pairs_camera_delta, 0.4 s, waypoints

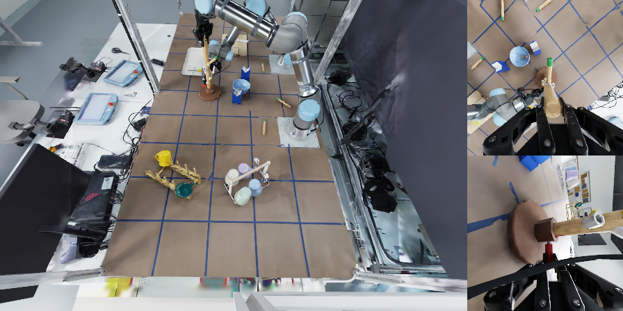R -223 -554 1416, -25 97 -3, -28 -10 -95, 18. L -171 -667 1100, -3 51 86, -65 64 -40, 35. Camera 1015, 3 -49 -87

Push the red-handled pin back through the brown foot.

R: position x=+4 y=+4 z=-2 rotation rx=+0.0 ry=-0.1 rz=+0.0 grip=-18 | L: position x=+0 y=+0 z=+0 rotation rx=-0.1 ry=+0.0 rz=+0.0 grip=-35
